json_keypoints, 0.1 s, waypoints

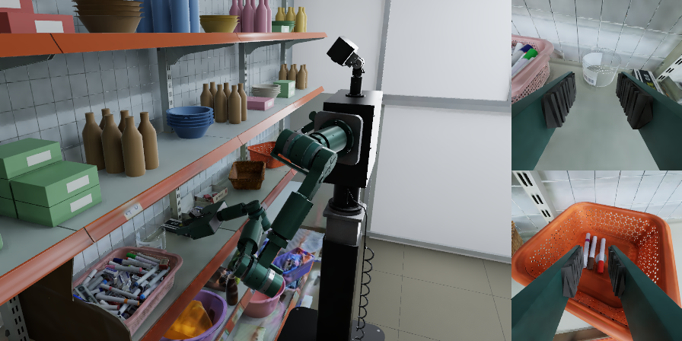R 459 -750 133, 81 -9 -58, -12 -99 -1, 28. L 463 375 123, 90 3 -43, 8 -99 12, 43. Camera -225 1396 779, 35 -87 -34, -93 -37 0
{"right": {"points": [361.6, -738.6, 202.6, 461.8, -725.9, 133.5, 456.1, -773.4, 133.1]}, "left": {"points": [354.8, 372.2, 174.3, 465.8, 344.1, 126.4, 460.5, 406.6, 119.0]}}

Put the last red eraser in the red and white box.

{"right": {"points": [362.2, -738.8, 203.5, 461.8, -725.8, 133.6, 456.0, -773.4, 132.9]}, "left": {"points": [354.6, 383.6, 173.5, 463.2, 349.4, 124.1, 461.5, 412.6, 117.5]}}
